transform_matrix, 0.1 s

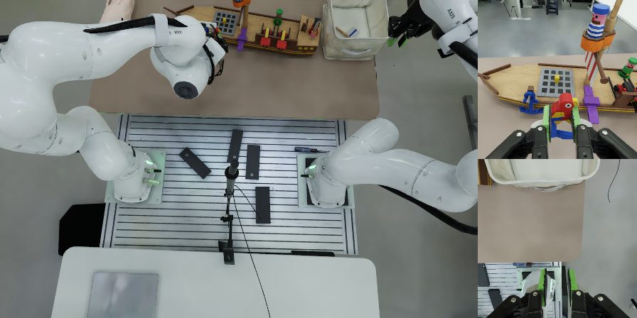R 349 -520 282, 0 1 -100, 0 -100 -1, 29. L 435 72 171, 90 -16 -41, -14 -99 9, 27. Camera -240 -26 1003, 25 0 -97, 3 -100 1
right matrix: 1.000 -0.001 0.002 0.349 -0.001 -1.000 0.006 -0.520 0.002 -0.006 -1.000 0.282; gripper: 0.029
left matrix: 0.416 -0.140 0.899 0.435 0.025 -0.986 -0.165 0.072 0.909 0.091 -0.407 0.171; gripper: 0.027

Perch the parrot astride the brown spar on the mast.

right matrix: 1.000 0.000 0.002 0.348 0.000 -1.000 0.006 -0.520 0.002 -0.006 -1.000 0.282; gripper: 0.028
left matrix: 0.241 -0.162 0.957 0.445 -0.009 -0.986 -0.165 0.021 0.970 0.031 -0.239 0.189; gripper: 0.001
